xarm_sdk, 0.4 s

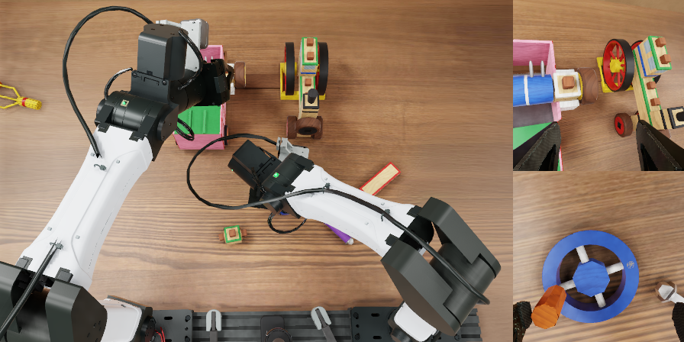R 252 -38 59, 24 -11 -97, -20 -98 6, 91. L 418 91 251, 65 -39 -66, -17 -91 37, 50. Camera 20 23 905, 32 0 -95, -2 -100 -1
right.set_servo_cartesian([251.6, -37.8, 58.8, 176.7, -14.8, -10.9])
right.set_gripper_position(841)
left.set_servo_cartesian([418.0, 90.7, 251.1, 150.8, -41.2, 9.4])
left.set_gripper_position(462)

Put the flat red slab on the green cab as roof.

right.set_servo_cartesian([275.9, -86.2, 98.9, 179.6, -20.3, -25.2])
right.set_gripper_position(513)
left.set_gripper_position(464)
